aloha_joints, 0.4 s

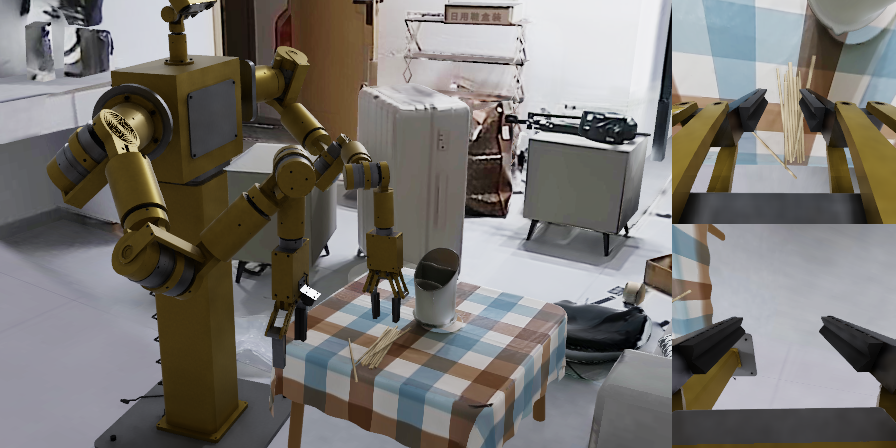R joints -48 41 85 -99 56 135 27, 424 -461 219, -3 0 -100, 2 -100 0, 91. L joints 25 107 -26 -33 -47 86 -144, 457 77 53, 5 -1 -100, 99 -14 5, 43. Camera 934 -1617 943, -32 88 -34, 94 34 0
[0.432, 1.875, -0.446, -0.584, -0.823, 1.505, -2.521, 0.47, -0.846, 0.719, 1.485, -1.722, 0.985, 2.351, 0.472, 1.00]

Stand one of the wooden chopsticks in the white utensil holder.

[0.440, 1.885, -0.428, -0.519, -0.826, 1.453, -2.491, 0.18, -0.846, 0.719, 1.485, -1.722, 0.985, 2.351, 0.472, 1.00]
